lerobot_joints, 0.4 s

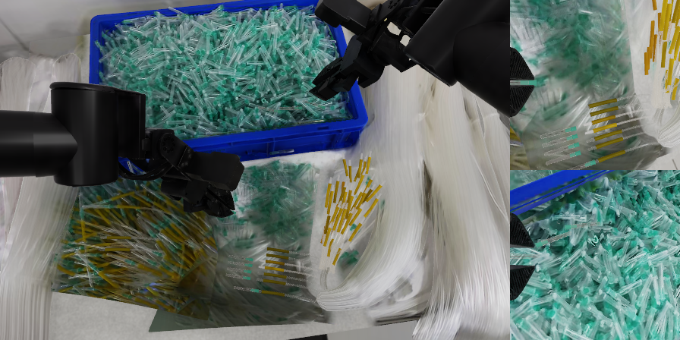R joints 80 -154 -75 -71 -58 40 47, 588 -51 172, 10 42 -90, 98 -22 0, 17. L joints 69 126 51 -124 50 29 -33, 336 101 96, -10 -43 -90, -98 20 1, 4. Camera 157 17 803, 35 5 -93, 14 -99 0
{"right_j1.pos": 79.7, "right_j2.pos": -154.3, "right_j3.pos": -75.2, "right_j4.pos": -70.5, "right_j5.pos": -57.6, "right_j6.pos": 39.8, "right_j7.pos": 46.6, "right_grip.pos": 17, "left_j1.pos": 69.2, "left_j2.pos": 126.2, "left_j3.pos": 51.5, "left_j4.pos": -124.1, "left_j5.pos": 50.0, "left_j6.pos": 28.8, "left_j7.pos": -33.3, "left_grip.pos": 4}

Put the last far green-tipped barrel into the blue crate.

{"right_j1.pos": 78.9, "right_j2.pos": -153.2, "right_j3.pos": -75.3, "right_j4.pos": -72.0, "right_j5.pos": -57.9, "right_j6.pos": 40.4, "right_j7.pos": 46.6, "right_grip.pos": 17, "left_j1.pos": 67.6, "left_j2.pos": 126.0, "left_j3.pos": 52.3, "left_j4.pos": -121.0, "left_j5.pos": 49.5, "left_j6.pos": 27.4, "left_j7.pos": -37.3, "left_grip.pos": 0}
